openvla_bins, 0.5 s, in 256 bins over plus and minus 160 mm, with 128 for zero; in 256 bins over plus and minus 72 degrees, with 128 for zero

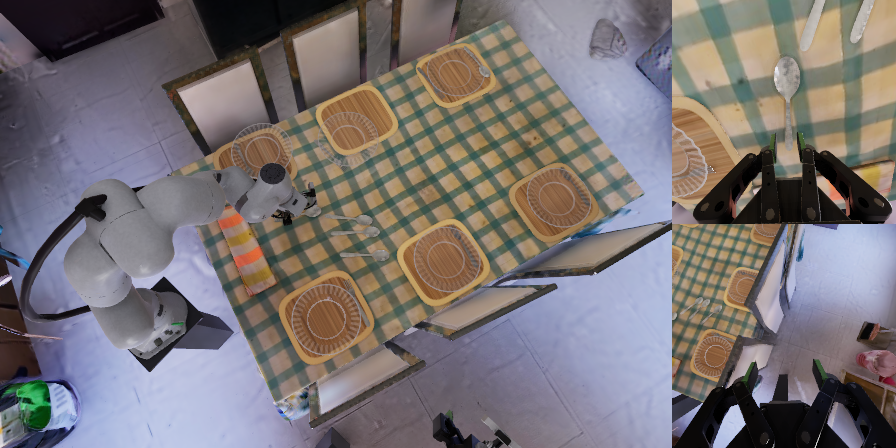R 288 454 919, 31 -10 95, 76 63 -18, 88. L -174 -35 1451, 0 30 95, 24 93 -29, 36. Camera 1412, 0 -29 -96

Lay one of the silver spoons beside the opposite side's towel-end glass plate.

128 128 128 128 128 128 255 126 132 137 128 128 129 105
